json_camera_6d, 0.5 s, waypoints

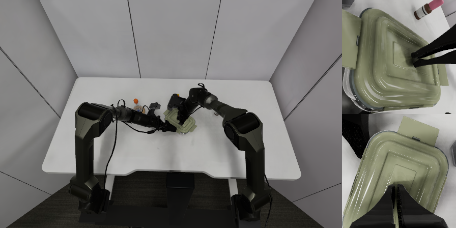R 42 18 996, -31 44 84, 30 -80 53, 0. L -2 67 991, 84 29 46, 48 1 -88, 71. Camera 910, 0 -56 -83
{"right": {"position": [0.042, 0.018, 0.996], "rotation": [-0.902, -0.414, -0.119, 0.296, -0.796, 0.528], "gripper": 0.000}, "left": {"position": [-0.002, 0.067, 0.991], "rotation": [0.262, -0.956, 0.132, 0.475, 0.008, -0.880], "gripper": 0.071}}

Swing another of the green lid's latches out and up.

{"right": {"position": [0.043, 0.024, 0.998], "rotation": [-0.911, -0.401, -0.100, 0.287, -0.788, 0.544], "gripper": 0.000}, "left": {"position": [-0.003, 0.063, 0.989], "rotation": [0.270, -0.956, 0.113, 0.477, 0.030, -0.879], "gripper": 0.070}}
